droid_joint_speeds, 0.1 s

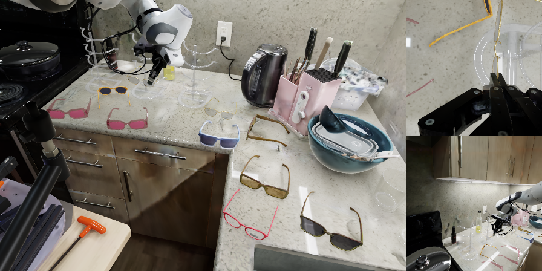R joints -15 61 -1 -66 32 118 47, 731 -96 85, 3 47 -88, 98 15 12, 2. Camera -165 -603 613, 75 22 -63, 32 -95 5

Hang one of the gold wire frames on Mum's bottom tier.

[-0.04, 0.01, 0.08, -0.04, 0.08, 0.19, -0.14, 1.00]
